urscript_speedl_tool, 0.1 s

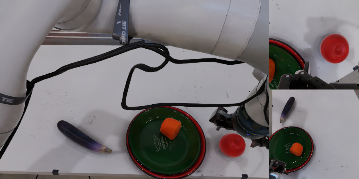R 263 508 252, 14 97 21, 84 -1 -54, 87. Camera 627, -1 77 63, 100 1 0

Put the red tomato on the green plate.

speedl(in_tool([0.007, 0.024, 0.087, 0.03, -0.01, -0.02]), a=5)
rq_move(0)
